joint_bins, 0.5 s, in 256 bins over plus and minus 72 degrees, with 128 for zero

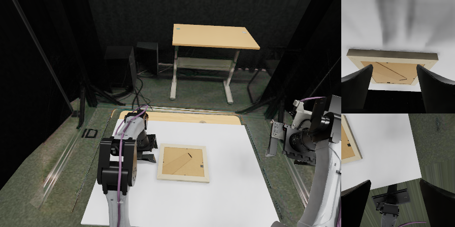R joints -26 85 111 -88 -6 -9, 254 -310 307, 47 -12 -87, -26 -97 -1, 87. L joints 0 120 94 -67 8 -91, 390 136 54, -4 -15 -99, 100 0 -4, 79. Camera -57 63 796, 70 0 -71, 4 -100 3

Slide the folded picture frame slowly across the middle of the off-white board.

128 128 128 128 128 128 255 129 128 131 125 128 129 235
